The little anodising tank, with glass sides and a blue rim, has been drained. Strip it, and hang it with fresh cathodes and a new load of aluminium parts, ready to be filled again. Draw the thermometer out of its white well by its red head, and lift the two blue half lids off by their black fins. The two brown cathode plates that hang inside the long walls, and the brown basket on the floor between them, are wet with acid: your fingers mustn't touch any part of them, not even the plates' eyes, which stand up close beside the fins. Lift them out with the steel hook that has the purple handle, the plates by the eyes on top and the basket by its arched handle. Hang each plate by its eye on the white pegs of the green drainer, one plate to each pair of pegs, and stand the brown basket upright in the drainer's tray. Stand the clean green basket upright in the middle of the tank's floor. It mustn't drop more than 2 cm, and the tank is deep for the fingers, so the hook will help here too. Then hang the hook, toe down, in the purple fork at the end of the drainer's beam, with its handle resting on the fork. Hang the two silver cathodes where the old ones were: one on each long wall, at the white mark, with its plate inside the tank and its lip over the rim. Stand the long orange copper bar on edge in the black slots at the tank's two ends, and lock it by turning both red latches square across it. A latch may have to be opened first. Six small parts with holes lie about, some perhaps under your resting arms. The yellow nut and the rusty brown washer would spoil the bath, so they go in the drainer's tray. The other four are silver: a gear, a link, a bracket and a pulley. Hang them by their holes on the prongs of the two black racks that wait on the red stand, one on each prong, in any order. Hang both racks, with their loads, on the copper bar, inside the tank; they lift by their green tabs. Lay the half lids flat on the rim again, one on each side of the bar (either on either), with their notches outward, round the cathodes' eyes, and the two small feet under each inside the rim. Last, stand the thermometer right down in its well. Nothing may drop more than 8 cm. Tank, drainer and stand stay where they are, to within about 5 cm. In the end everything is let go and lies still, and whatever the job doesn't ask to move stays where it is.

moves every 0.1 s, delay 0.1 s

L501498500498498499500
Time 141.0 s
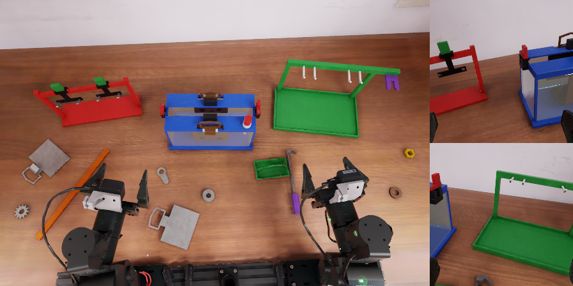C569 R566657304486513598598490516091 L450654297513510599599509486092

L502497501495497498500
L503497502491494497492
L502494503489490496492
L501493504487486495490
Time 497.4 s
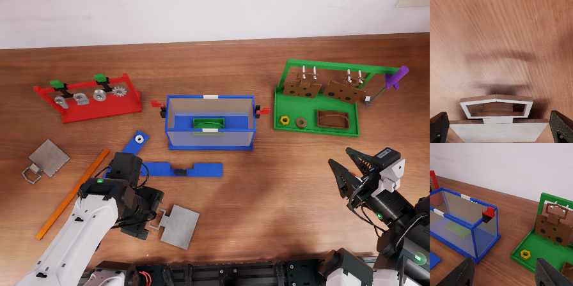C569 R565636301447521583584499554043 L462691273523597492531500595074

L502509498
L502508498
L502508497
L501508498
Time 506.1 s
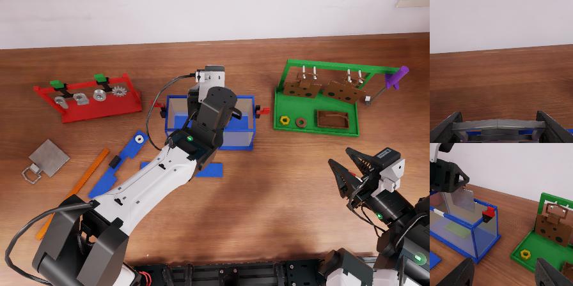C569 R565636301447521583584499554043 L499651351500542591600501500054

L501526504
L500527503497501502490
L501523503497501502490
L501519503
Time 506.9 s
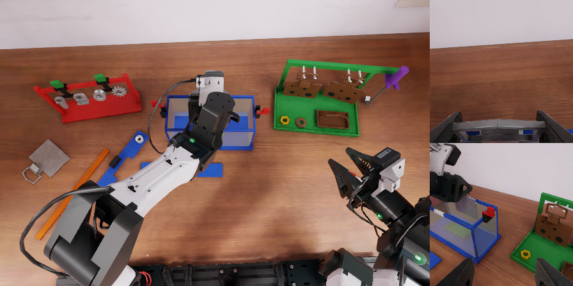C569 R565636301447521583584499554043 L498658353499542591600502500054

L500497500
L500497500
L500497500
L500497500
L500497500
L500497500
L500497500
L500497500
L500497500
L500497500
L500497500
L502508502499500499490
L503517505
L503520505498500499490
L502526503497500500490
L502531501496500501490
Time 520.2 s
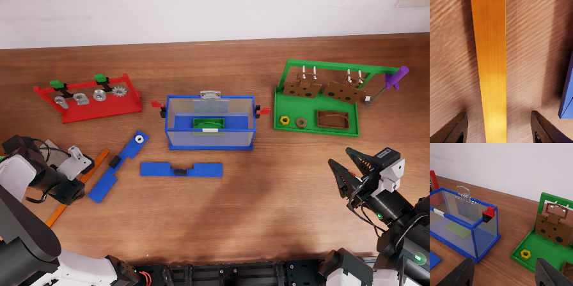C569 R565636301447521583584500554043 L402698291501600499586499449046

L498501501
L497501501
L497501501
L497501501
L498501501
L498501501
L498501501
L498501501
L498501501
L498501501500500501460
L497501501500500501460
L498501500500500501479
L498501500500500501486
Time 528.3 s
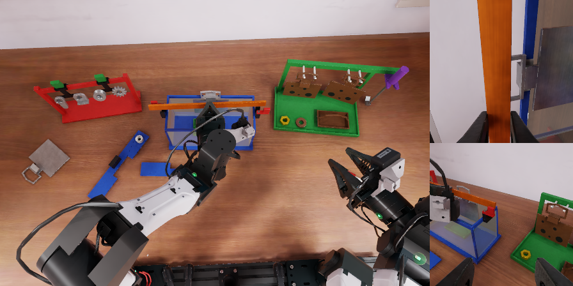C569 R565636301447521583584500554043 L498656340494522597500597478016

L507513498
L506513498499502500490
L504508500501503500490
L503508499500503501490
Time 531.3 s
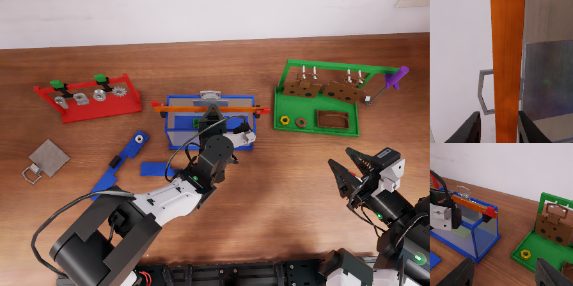C569 R565636301447521582584500554043 L500661340499521598500598479027

L501500497500499502500
L502500494500498503500
L501500493501497503500
L500499492501495504500
L500499491501495504500
L500498492501495504500
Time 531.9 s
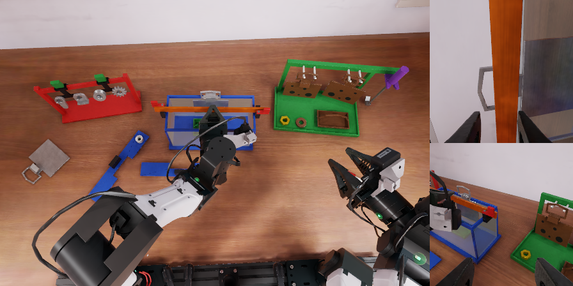C569 R565636301447521582584500554043 L500661339495520598499598480027

L499499491501497502500
L499498490
L501496486499502499500
L503494482498506498500
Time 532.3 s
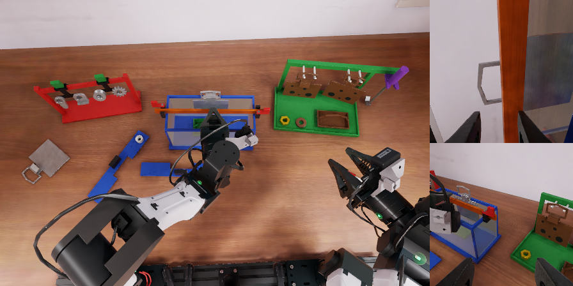C569 R565636301447521582584500554043 L500661336493521598498598479027

L502484478499506497500
L502474476501505496500
R497497505499499496500 L500466472501504492500
R493494510497498493500 L496465470500504488500
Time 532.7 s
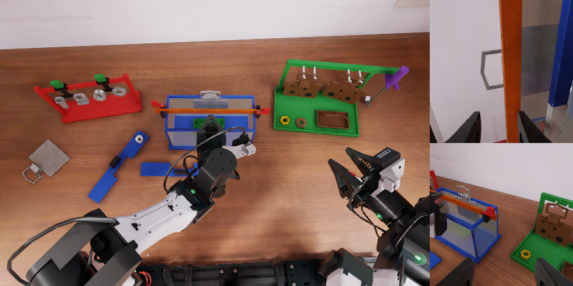C569 R565636301447521582584500554043 L498656329497524597497597476027

R487495518493497488489 L485473475499502481500
R485495524490498484489 L477481481498500475500
R484500529487499481485 L475490483496500472500
R487503532486500479490 L474493485495500471500
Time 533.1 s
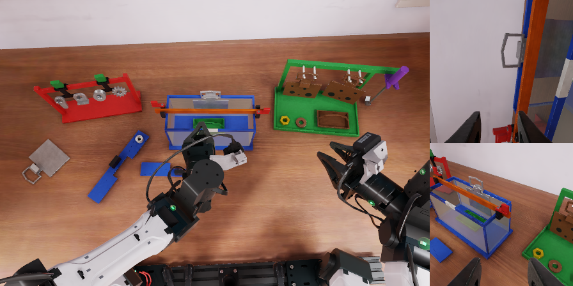C569 R556636306441537572577500563028 L491649321502527596515595473027

R487505534486501478487 L476492485495501470500
R487504535486500478491 L478492484495502470500
R486504535486500478488 L479493484495502470500
R486502535488499478492 L480493484495503470500
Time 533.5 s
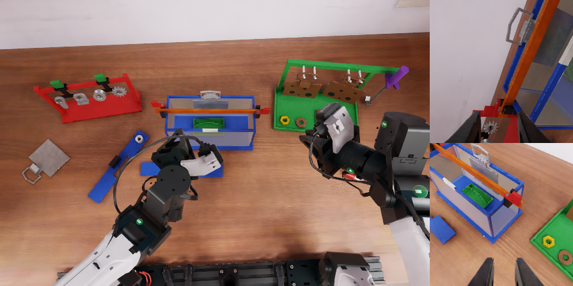C569 R547640315447564556573502568010 L480647315508531595541586469027

R484502535488498478490 L480494484495503470500
R483502535488497479494 L481494483495504470500
R482502536488496479500 L482494483495504470500
R482502535488496480500 L484493483495505470500
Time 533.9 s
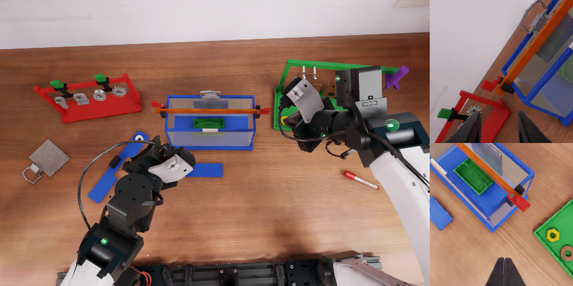C569 R539643324459584536569502573000 L469645310514532594565569467027

R483509533490496482500 L485493482495506470500
R484516530492496484500 L486493482495507470500
R492526518494497488500 L488489481496508470500
R498532509497498492500 L490486481497510471500
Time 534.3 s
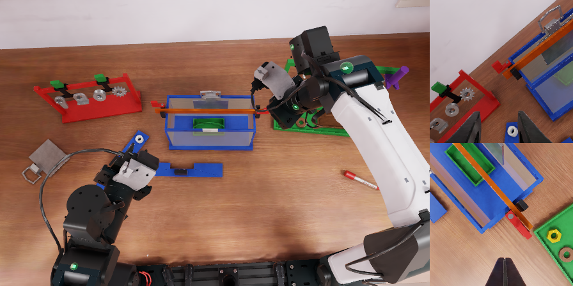C569 R533650332472594521565502576000 L457642304518531593584545469027

R502516504500500496500 L491480481498511471500
R502505500501500498500 L494474483500512474500
R500498500 L503470487504513480500
L505470488505513484500
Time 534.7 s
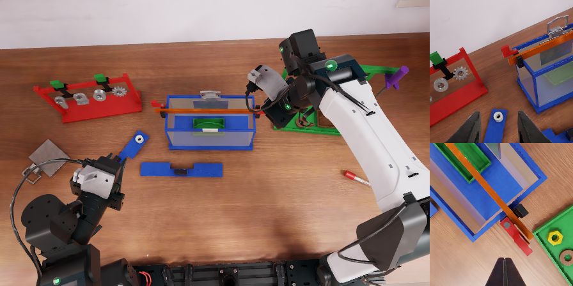C569 R533653333474594521565501576000 L449641299526529592593519468027

L502478489503511487500
L498480490503509489500
L502481494504509493500
L503481495504509494500
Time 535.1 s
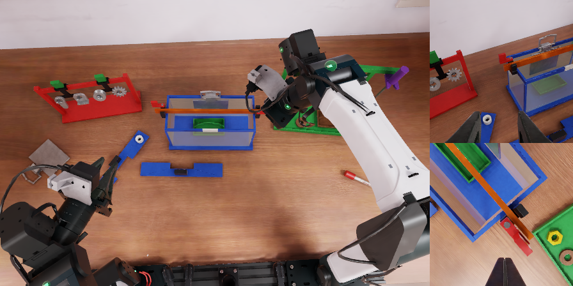C569 R533653333474594521565501576000 L446639296533525591594505465027

L501483495504507495500
L499484496504506497500
L502487497504505499500
L504490498504505501500
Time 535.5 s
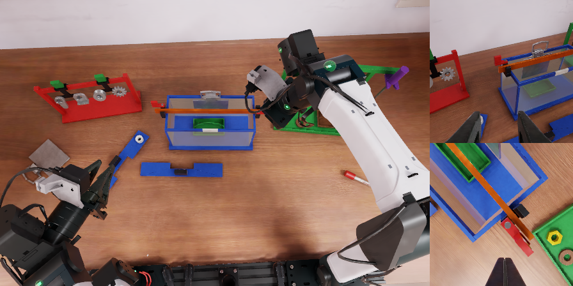C569 R533653333475594521565500576000 L446638295537523590593498463027

L504494499504504502500
L503496499503503502500
L502497499503502502500
L502497499503502503500
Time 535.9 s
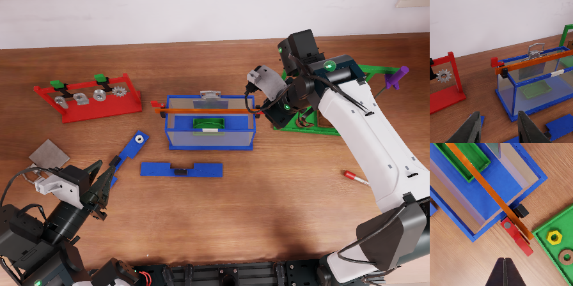C569 R533653333475594521565500576000 L446638295538522590592497461027

L502497499503502502500
L502497500502502502500
L502498500502502502500
L502497500502502502500
L502498500502502502500
L502497500502502502500
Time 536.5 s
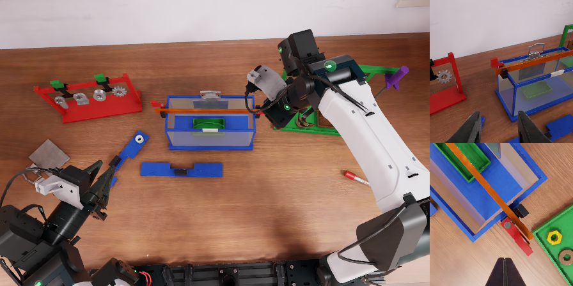C569 R533653333475594521565500576000 L446638294538522590592498461027

L502497500502502502500
L502497500502502502500
L502497500502502502500
L502498500502502502500
L501498500502502502500
R501510500 L501498500502502502500
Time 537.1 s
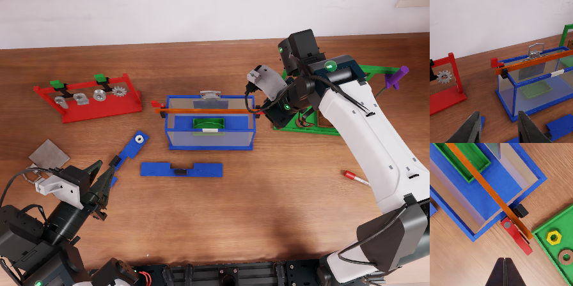C569 R533653333475594522565500576000 L446638294538522590592499461027

R502518500499500501500 L501498500
R504527500497500500500 L501498500
R506530502496499499500 L501498500
R505517510497499500500 L501498500
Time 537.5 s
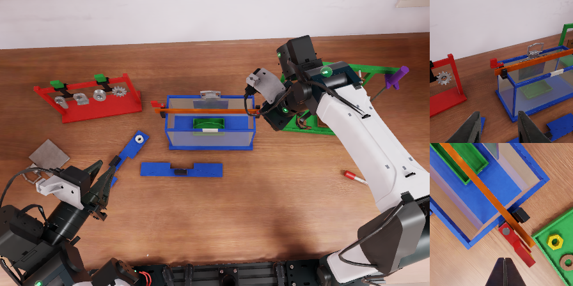C569 R533657334474594523564499576000 L446637294539522590592500460027

R506506518498499500500 L501498500
R505505523 L501498500
R504505526 L501498500
R499507523
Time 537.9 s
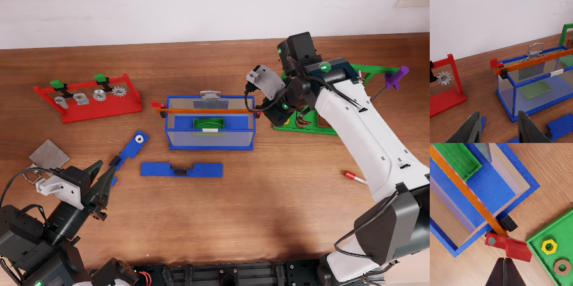C569 R534657339474594524564498577000 L447637294539522589592500460027

R494508520498501500500
R490509516497501500500
R489509513497502500500
R490509509496501500500
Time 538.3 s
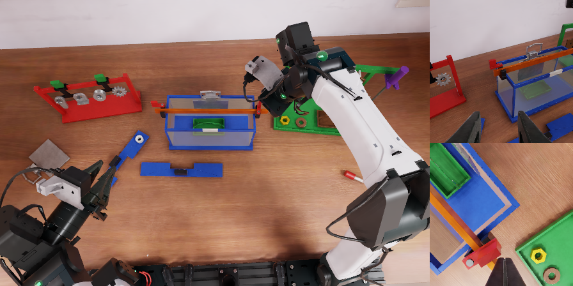C569 R532657344475593525564497576000 L447637294540521589591500459027

R491509506496501500500
R497509504496500501500
R502509503496500501500
R508498502498500502500
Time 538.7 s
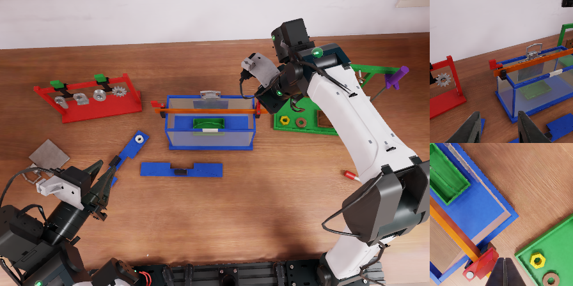C569 R531657345475593525564497576000 L447637294540521589591501459027

R513487500501500502500
R511491500500499502500
R507494500500499502500
R502499499498499502500
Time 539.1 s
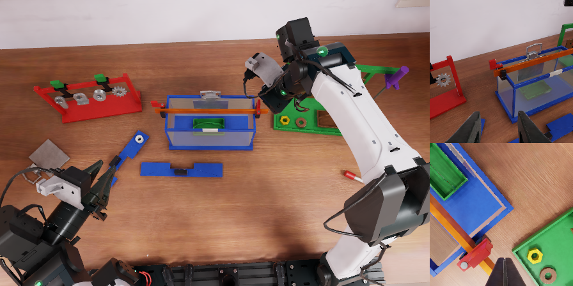C569 R533656345475594525564496577000 L447637294540521589591501459027

R501503498497500502500
R501506498497500501500
R500508498496500501500
R500507498496500501500
R501507499496500501500
R501507499496500501500
R500507499497500501500
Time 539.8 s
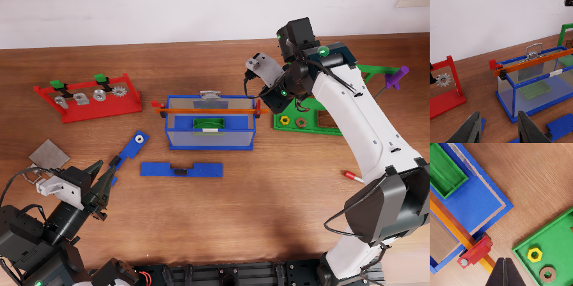C569 R533656344475594525564497577000 L447637294540521589591501459027

R500507499497500501500
R500507499497500501500
R501507499497501501500
R501507499497500501500
R501507499497500501500
R500507499497500501500
R500507499497500501500
R500507499497500501500
R501507499497501501500
R500494501498500501500 L501497506498501503500
R499481503500500501500 L502494512496502506500
R500467503504501503500 L503496519494503508494
R502461501507501504500 L503501521492503510494
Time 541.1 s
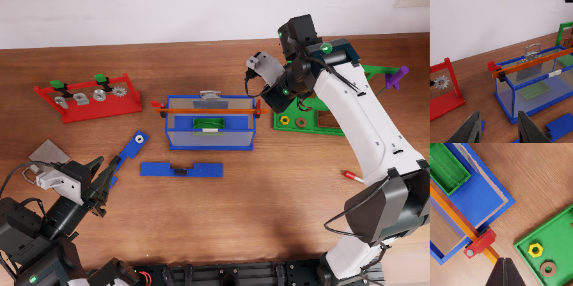C569 R533651344475593526564496577000 L448635298543525587589502455024

R505458494506502505500 L503505523491502510500
R505461496506502505500 L500504516494500509500
R511474488510503509500 L501504522492501512495
R518492477510505512500 L505505529488504514495
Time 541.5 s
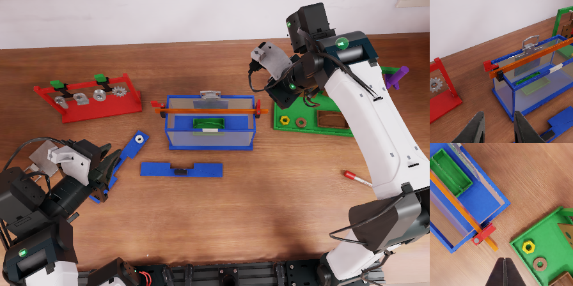C569 R534642343472590533565492576000 L450636304545536582587504450019

R517502475504504510500 L503504526490503512500
R517502473505504512500 L502507527490503514495
R516502473509504515500 L504507530488505516495
R514503475505503512500 L503502525492505514500
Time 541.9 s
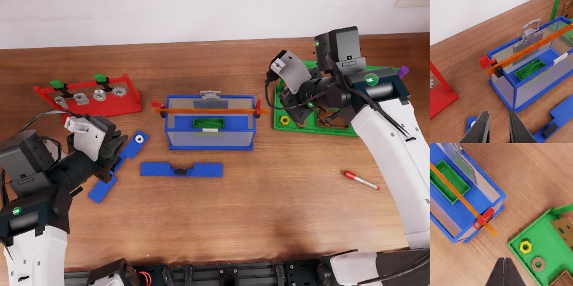C569 R542642334465582545569491571000 L453638314547553570582503442012

R514497473507503513500 L502505526491505515500
R515499473510504515500 L505505529489507516500
R521503464511505517500 L508505538487509518494
R520498462512504519500 L508508540486510519494
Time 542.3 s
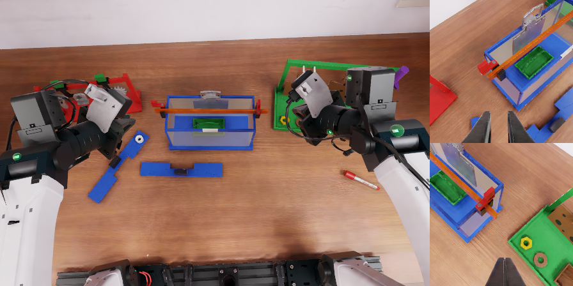C569 R549641325458569559575489566000 L456640325546568557575504434007

R519498463512503520500 L507508539487510520494
R517499463512502520500 L507508540487510520500
R516499463512502520500 L507508539487511520500
R513498465512500520500 L507508538488511519500
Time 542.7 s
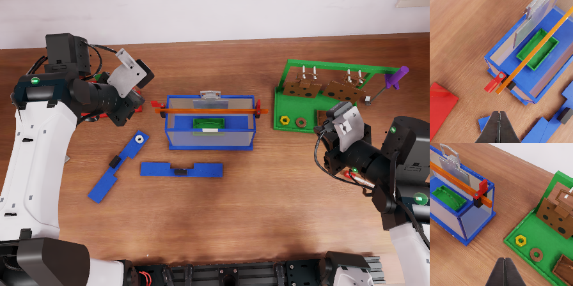C569 R559639314454549574582491557000 L460643338539585535566501425000

R505498475508498516500 L503507526493508514500
R502499479506496515500 L501511520495506512500
R503499482506497513500 L500512514495505510500
R504500482506498512500 L502515514495505509500
